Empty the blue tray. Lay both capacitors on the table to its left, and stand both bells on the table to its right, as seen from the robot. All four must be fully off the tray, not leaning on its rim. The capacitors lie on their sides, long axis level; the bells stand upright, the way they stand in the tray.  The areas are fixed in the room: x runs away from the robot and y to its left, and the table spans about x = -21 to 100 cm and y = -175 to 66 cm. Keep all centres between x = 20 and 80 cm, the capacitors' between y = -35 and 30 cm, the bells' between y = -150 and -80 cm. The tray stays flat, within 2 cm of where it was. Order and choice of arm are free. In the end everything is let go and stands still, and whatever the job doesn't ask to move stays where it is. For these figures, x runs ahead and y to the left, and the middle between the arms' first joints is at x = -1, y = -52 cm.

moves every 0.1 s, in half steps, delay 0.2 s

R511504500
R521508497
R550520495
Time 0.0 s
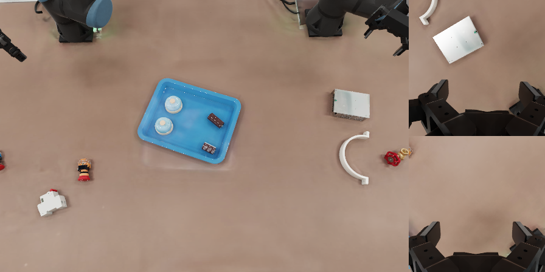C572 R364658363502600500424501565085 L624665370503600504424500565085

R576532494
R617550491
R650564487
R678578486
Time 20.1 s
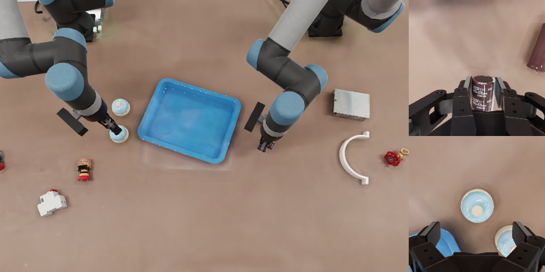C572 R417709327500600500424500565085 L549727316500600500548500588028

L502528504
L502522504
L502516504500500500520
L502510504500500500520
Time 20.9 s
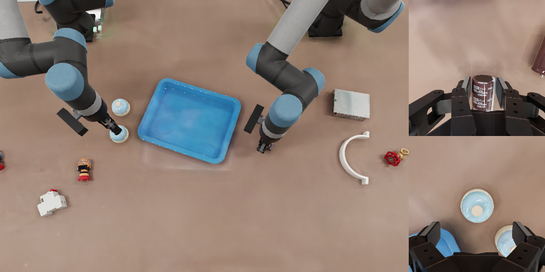C572 R417709327500600500424500565085 L549731316500600500548500588039

L498446501
L497414499
L497384499500500500537
L497362499498500501537
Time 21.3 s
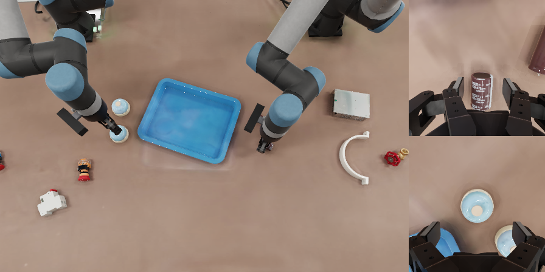C572 R417709327500600500424500565085 L550729317500600501548499588048

L497372499498500501537
L497390499498500501537
L497422499498500501525
L497450499500500500510
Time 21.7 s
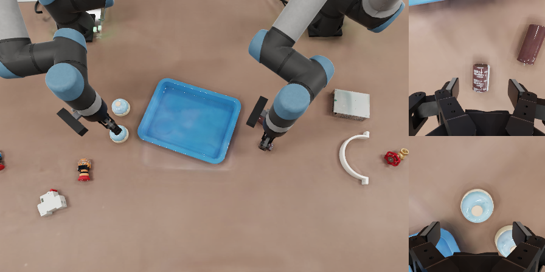C572 R417709327500600500424500565085 L550715317500600501548499588067

L497470499
L496482500
L496490500
L496492500
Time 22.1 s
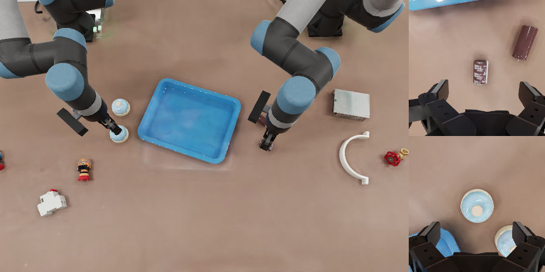C572 R417709327500600500424500565085 L550708317501600501548499588085

L496494500
L497496499
hold
hold
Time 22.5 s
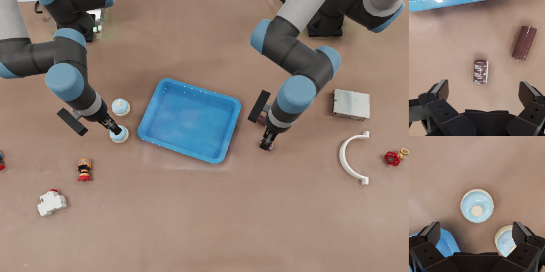C572 R417709327500600500424500565085 L549707317501600500548499588085

hold
hold
hold
hold
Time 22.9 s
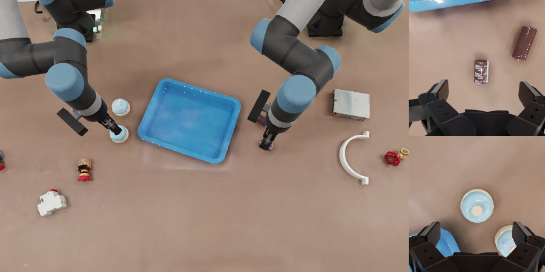C572 R417709327500600500424500565085 L549707317500600500548499588085

hold
hold
hold
hold
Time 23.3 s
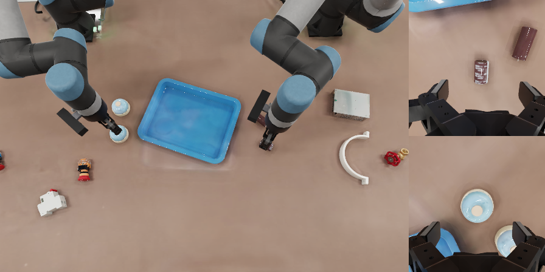C572 R417709327500600500424500565085 L549707317500600500548500588085

hold
hold
hold
hold
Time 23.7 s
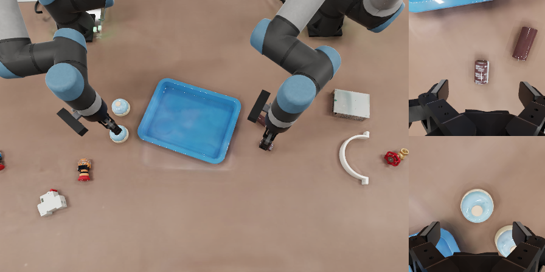C572 R417709327500600500424500565085 L549707317500600500548500588085

done
